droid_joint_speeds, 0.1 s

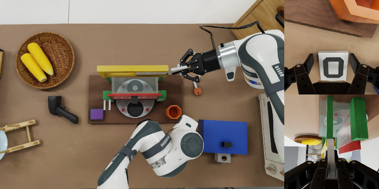R joints 4 33 -2 -83 62 97 65, 665 -113 176, -14 86 -48, -99 -16 0, 11. L joints -45 28 -10 -103 7 130 -68, 406 -113 -2, -1 3 -100, 20 -98 -3, 77. Camera 484 11 870, 13 1 -99, -1 -100 -1

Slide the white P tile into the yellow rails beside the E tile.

[0.00, 0.06, 0.00, 0.08, 0.00, 0.00, 0.02, 1.00, 0.01, 0.00, -0.01, -0.01, 0.00, 0.00, 0.00, 0.12]
